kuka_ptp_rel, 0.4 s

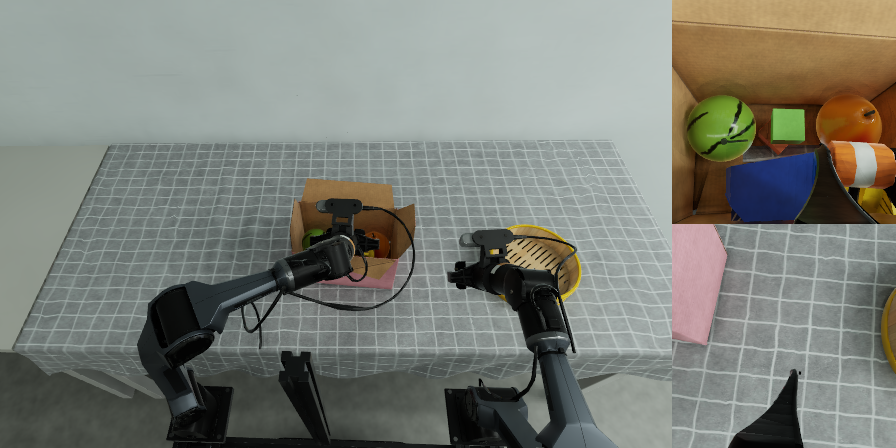R joints -2 56 -46 4 51 -8, 248 -284 187, 57 4 -82, 7 -100 0, 60. L joints -59 100 -84 40 53 -73, 329 -21 184, 64 -14 -76, -11 -99 9, 32. Camera -154 -21 939, 57 3 -82, 2 -100 -2

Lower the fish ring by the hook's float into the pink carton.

R: GRIP(60.5)
L: PTP_REL {A1 2.05, A2 -2.54, A3 3.82, A4 -0.80, A5 -1.90, A6 1.51}
L: GRIP(0.0)
